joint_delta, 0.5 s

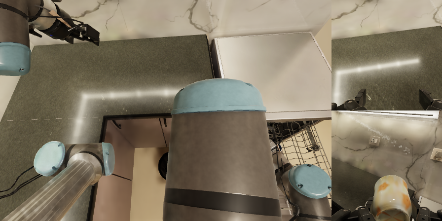R joints 3 -103 149 -60 -32 -2, 364 -279 1033, 71 70 -13, 70 -67 25, 61. L joints -80 -54 -115 -75 86 -171, 373 280 1262, 45 10 -89, 19 -98 -1, 88. Camera 33 -155 1662, 40 21 -89, 33 -94 -7

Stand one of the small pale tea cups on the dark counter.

R500501501500500500459 L435381551439397564500
